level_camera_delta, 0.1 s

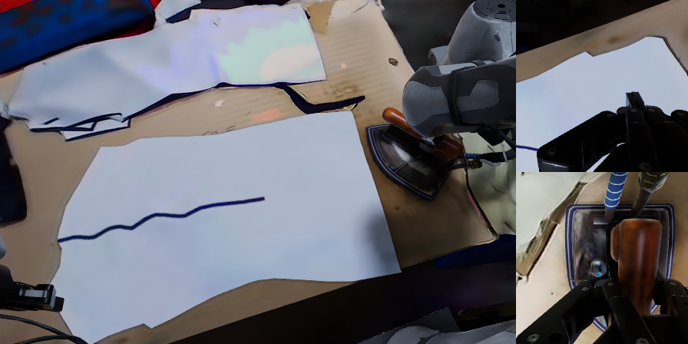R 361 758 387, 11 99 -9, -63 -1 -78, 32. L -328 696 63, 35 94 -6, -94 35 -2, 0. Camera 857, 0 92 39, 100 0 0

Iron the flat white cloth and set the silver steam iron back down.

R499499504501500501468 L500500500
